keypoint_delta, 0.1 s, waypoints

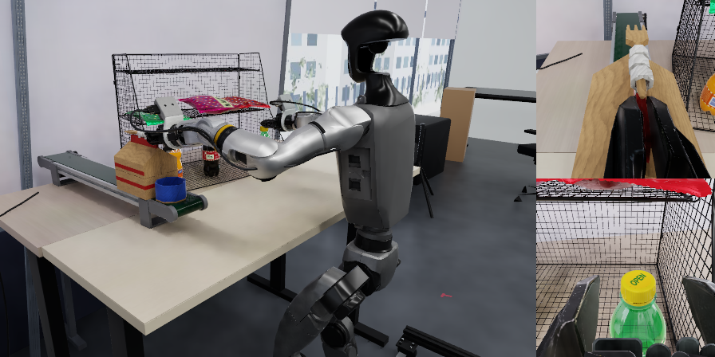R 7 266 1406, -65 18 74, 76 0 66, 56. L -283 229 980, -75 24 62, 63 1 77, 6. Camera 443, 0 32 95, 100 -1 0

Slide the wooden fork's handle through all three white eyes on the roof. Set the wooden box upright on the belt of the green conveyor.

R500499499497501498504501504 L500501499498506495505506505
